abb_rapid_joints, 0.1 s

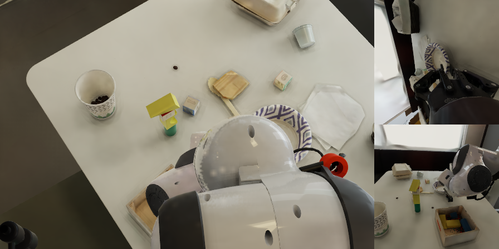R joints 5 24 3 -142 -112 135 72, 497 -40 37, 52 -57 -64, -43 47 -77, 24. Camera 119 95 1125, 37 2 -93, 5 -100 0
MoveAbsJ [5.2,24.0,3.2,-141.7,-112.2,135.4,71.7], vmax, fine, tool0;
g_MoveTo 24.5;

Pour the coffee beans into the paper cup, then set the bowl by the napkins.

MoveAbsJ [7.0,18.4,4.4,-145.7,-107.6,135.1,69.4], vmax, fine, tool0;
g_MoveTo 24.3;
